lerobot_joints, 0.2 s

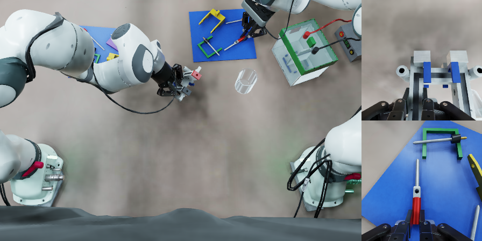R joints -3 41 21 -106 16 134 -125, 550 -277 20, -25 37 -89, 82 58 1, 14. L joints -48 19 -13 -130 -65 158 -57, 266 0 94, -17 -51 -84, 85 -51 14, 21. Camera -172 1 1146, 29 0 -96, 1 -100 1
{"right_j1.pos": -2.7, "right_j2.pos": 40.5, "right_j3.pos": 20.6, "right_j4.pos": -106.1, "right_j5.pos": 16.5, "right_j6.pos": 134.2, "right_j7.pos": -125.3, "right_grip.pos": 16, "left_j1.pos": -48.3, "left_j2.pos": 19.3, "left_j3.pos": -13.2, "left_j4.pos": -129.9, "left_j5.pos": -64.6, "left_j6.pos": 158.3, "left_j7.pos": -56.6, "left_grip.pos": 24}

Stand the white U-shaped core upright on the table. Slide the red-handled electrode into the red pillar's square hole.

{"right_j1.pos": -2.7, "right_j2.pos": 40.5, "right_j3.pos": 20.6, "right_j4.pos": -106.1, "right_j5.pos": 16.5, "right_j6.pos": 134.2, "right_j7.pos": -125.3, "right_grip.pos": 0, "left_j1.pos": -50.4, "left_j2.pos": 18.7, "left_j3.pos": -12.5, "left_j4.pos": -131.2, "left_j5.pos": -65.8, "left_j6.pos": 161.2, "left_j7.pos": -70.0, "left_grip.pos": 0}
